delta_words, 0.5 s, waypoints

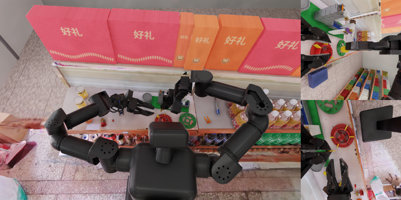R 87 933 527, -37 93 4, -91 -37 19, 3. L 21 978 525, 93 37 -9, -10 1 -100, 32. Camera 1088, 1 85 53, 100 -1 0

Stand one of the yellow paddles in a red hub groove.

R right 14 down 13 tipnear 10 cw 27 tipright 3 close 3 L up 1 tipaway 0 open 1
